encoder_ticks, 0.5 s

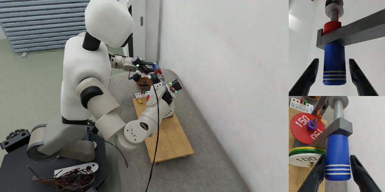R joints -54 -54 41 -16 31 44 23, 305 -93 261, 38 74 -55, 86 -5 51, 32. L joints -32 35 -27 14 59 44 -34, 318 124 259, 48 -80 36, 56 -4 -83, 45. Camera 41 -712 827, 19 73 -66, 97 -25 0
1430,1436,2517,1862,2400,2551,2312,32,1680,2450,1744,2207,2715,2548,1659,45

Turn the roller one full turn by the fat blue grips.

1429,1437,2518,1864,2401,2552,2311,0,1681,2449,1745,2206,2717,2547,1660,0
